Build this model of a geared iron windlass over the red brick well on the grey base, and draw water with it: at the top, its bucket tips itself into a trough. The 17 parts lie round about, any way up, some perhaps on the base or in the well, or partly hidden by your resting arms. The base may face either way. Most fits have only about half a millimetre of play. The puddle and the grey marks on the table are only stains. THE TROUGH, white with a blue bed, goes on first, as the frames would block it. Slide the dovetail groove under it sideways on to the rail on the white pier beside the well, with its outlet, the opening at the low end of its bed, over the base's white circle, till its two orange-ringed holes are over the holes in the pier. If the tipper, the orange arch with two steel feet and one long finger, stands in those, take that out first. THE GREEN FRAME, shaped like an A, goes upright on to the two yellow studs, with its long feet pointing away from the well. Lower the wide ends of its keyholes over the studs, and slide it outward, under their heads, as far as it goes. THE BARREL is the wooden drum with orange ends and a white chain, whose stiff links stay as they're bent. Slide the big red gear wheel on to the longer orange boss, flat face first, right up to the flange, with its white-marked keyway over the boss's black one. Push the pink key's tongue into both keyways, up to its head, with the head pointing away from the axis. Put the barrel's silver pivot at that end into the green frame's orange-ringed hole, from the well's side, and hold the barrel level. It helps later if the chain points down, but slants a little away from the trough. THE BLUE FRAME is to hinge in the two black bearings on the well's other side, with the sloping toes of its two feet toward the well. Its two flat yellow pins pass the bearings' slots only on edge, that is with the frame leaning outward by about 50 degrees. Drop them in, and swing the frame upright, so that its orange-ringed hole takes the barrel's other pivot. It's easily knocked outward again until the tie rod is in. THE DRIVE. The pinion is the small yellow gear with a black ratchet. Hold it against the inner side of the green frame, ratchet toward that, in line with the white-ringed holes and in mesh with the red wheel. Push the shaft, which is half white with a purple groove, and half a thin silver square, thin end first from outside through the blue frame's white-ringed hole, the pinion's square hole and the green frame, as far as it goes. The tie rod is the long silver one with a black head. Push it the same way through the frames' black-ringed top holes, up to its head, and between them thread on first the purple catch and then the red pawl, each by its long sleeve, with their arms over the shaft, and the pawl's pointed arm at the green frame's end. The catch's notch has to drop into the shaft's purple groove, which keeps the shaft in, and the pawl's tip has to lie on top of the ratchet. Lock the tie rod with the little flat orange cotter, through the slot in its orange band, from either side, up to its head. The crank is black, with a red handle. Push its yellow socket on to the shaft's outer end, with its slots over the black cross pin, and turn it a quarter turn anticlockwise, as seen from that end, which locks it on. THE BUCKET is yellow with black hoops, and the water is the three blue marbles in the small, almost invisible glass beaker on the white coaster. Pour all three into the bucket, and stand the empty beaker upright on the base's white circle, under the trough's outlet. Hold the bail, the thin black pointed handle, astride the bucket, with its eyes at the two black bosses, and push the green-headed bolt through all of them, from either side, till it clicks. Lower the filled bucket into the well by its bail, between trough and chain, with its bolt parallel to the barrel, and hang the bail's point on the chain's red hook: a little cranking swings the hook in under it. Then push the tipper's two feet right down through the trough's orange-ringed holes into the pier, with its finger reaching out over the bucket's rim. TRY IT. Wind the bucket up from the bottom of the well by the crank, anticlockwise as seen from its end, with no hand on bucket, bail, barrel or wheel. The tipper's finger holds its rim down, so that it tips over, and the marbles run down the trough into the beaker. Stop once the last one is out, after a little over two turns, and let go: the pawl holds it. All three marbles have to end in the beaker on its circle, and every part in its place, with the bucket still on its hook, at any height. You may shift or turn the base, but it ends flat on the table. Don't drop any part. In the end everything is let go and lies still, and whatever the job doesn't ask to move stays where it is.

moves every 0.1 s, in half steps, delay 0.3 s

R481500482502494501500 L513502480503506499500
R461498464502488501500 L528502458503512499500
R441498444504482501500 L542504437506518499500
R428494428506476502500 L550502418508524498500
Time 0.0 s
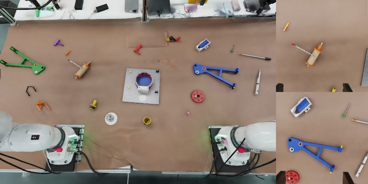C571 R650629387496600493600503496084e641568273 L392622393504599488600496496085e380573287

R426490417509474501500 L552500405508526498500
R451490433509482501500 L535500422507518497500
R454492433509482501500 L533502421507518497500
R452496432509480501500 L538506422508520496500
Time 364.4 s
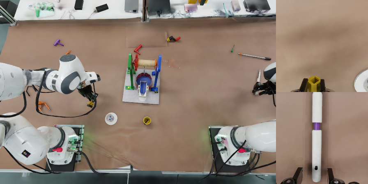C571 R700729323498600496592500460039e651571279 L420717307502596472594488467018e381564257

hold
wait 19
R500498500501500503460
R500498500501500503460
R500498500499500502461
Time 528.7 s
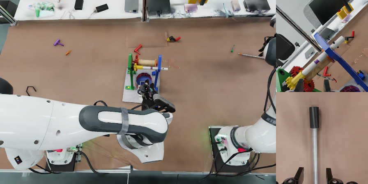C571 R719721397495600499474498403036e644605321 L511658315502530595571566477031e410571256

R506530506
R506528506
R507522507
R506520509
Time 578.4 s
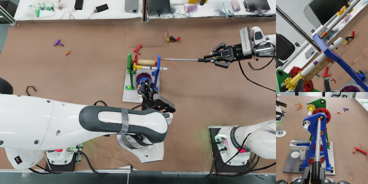C571 R581652344415552509506494600016e654570229 L511658315502530595571566477031e410571256

R488502504
R488502504
R489500502
R491500503
R493500503
R495500504
R497498505
R497498505
R499498504
R501498506
R503496507
R506496506
R506496506
R504496505
R504496505
R504496505
R504496505
R504496505
R504496505
R504498505
R504498505
R503500502
R503504499
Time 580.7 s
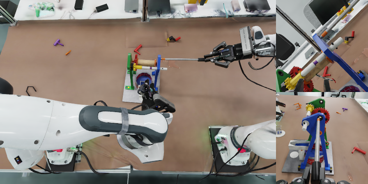C571 R581652344415552509507494600016e654570229 L511658315502530595571566477031e410571256

R503506499
R502506497
R504506498
R504506498
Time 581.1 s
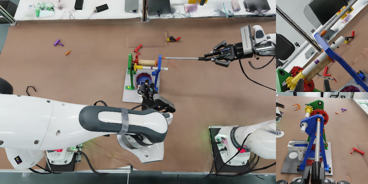C571 R582651345415552510508494600016e654569229 L511658315502530595571566477031e410571256

R504506498
R504506498
R502506497
R502506497
R502504497
R502504497
R502504497
R499504497
R497504498
R497504498
R494504498
R494504498
R492504497
R492506497499500502490
R494506498
R495508497498500503490
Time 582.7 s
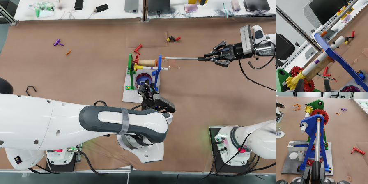C571 R581652345415552510508494600016e654569229 L511658315502530595571566477031e410571256

R495510497
R495510497498500503490
R498510496
R499510494499500504490
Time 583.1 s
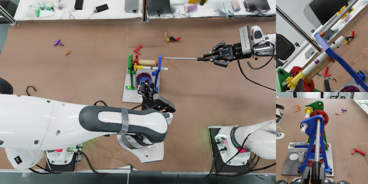C571 R580652345415551509508495600016e654569230 L511658315502530595571566477031e410571256

R499510494
R499512494499500504490
R499512494499500504490
R499510494
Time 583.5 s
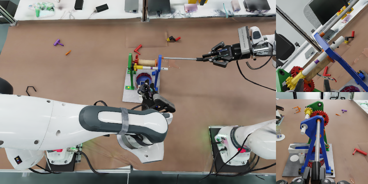C571 R580652345414550509509497600016e654569231 L511658315502530595571566477031e410571256

R502508494
R502508494
R503506495
R503506495
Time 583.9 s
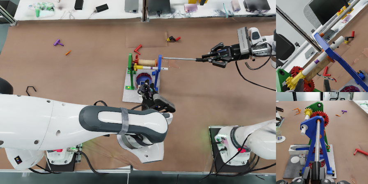C571 R579653345413549509509499600016e654569232 L511658315502530595571566477031e410571256

R503506495
R502506494
R502506494
R502506494
R502506494
R502506494
R501506496
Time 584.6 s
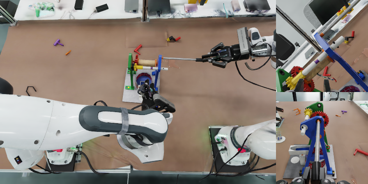C571 R579653345413549509509499600016e654569232 L511658315502530595571566477031e410571256

R501504496
R501502496
R501502496
R499502497
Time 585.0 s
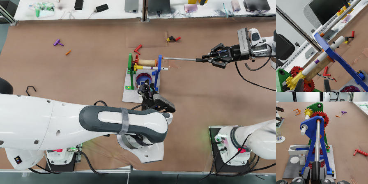C571 R579654345413548509509498600016e654569232 L511658315502530595571566477031e410571256

R499502497
R499502497
R499502497
R499502497
R499502497
R499502497
hold
L492474504
L487448508498498496500
L457420529494490491500
L424400548489482488500
L409408557486480486500
L402426560486482486500
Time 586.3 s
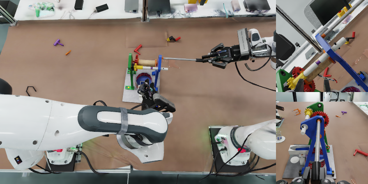C571 R579654345413548509509498600016e654569232 L510656316502530595572565478031e408570255

L401446554487482487500
L422468537489488491500
L426480535488488492500
L424486538487486491500
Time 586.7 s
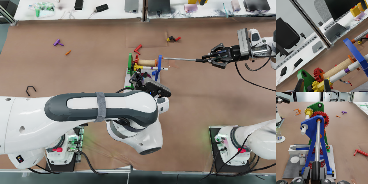C571 R579654344413548509509498600016e654569232 L500644324494535593580558483031e398566251

L415486544484484487500
L428484539488488489500
L426484539486488488500
L422484537486486488500
